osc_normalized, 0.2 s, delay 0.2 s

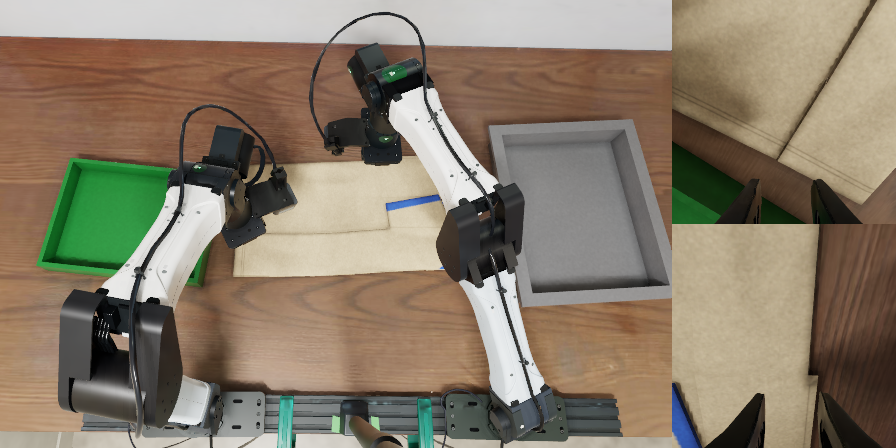R 465 -35 65, 6 3 -100, 100 7 6, 26. L 319 198 83, 16 -3 -99, -88 -46 -12, 25. Camera 43 51 885, 32 -2 -95, 1 -100 2

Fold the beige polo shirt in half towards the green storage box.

[0.002, -0.001, -0.003, -0.007, 0.001, 0.001, 0.45, -0.066, 0.030, -0.012, -0.099, -0.073, 0.342, 0.45]
